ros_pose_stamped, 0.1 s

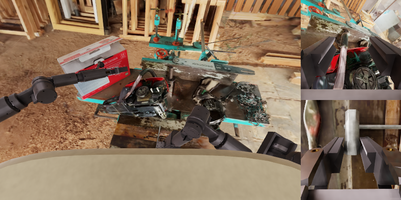R 313 -58 27, 5 23 -97, 98 -18 1, 25. L 652 141 280, 56 -76 -32, -49 -62 62, 49. Base. Head 0 56. Camera 121 0 796, 56 0 -83, 0 -100 0
right_pose: {position: {x: 0.3129, y: -0.0582, z: 0.0274}, orientation: {x: -0.763, y: -0.636, z: -0.093, w: 0.073}}
right_gripper: {position: 0.0246}
left_pose: {position: {x: 0.6523, y: 0.1415, z: 0.2798}, orientation: {x: 0.808, y: -0.094, z: 0.394, w: 0.427}}
left_gripper: {position: 0.0490}
base: {forward: 0.0000, left: 0.0000, turn_left: 0.000}
head: {pan: 0.000, tilt: 0.977}

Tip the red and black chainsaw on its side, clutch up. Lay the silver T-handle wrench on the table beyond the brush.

right_pose: {position: {x: 0.3123, y: -0.0567, z: 0.0205}, orientation: {x: -0.762, y: -0.636, z: -0.094, w: 0.076}}
right_gripper: {position: 0.0181}
left_pose: {position: {x: 0.6525, y: 0.1416, z: 0.2800}, orientation: {x: 0.808, y: -0.094, z: 0.395, w: 0.427}}
left_gripper: {position: 0.0500}
head: {pan: 0.000, tilt: 0.974}
